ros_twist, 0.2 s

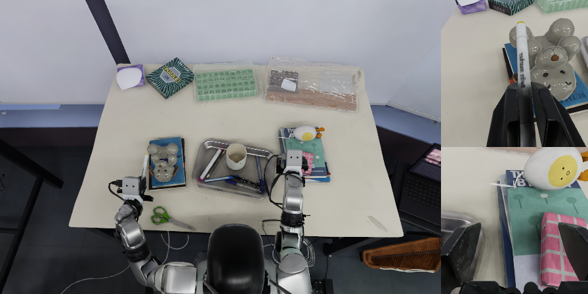R 421 -208 93, 87 -14 -47, -10 -99 10, 74. L 314 315 136, 91 -7 -40, -9 -100 -3, 12. Camera -29 23 1052, 45 3 -89, 2 -100 -2

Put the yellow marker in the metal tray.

right_twist: {linear: {x: -0.027, y: -0.037, z: 0.009}, angular: {x: 0.12, y: -0.10, z: -0.37}}
right_gripper: {position: 0.074}
left_twist: {linear: {x: 0.053, y: -0.115, z: 0.015}, angular: {x: 0.09, y: -0.03, z: -0.40}}
left_gripper: {position: 0.007}
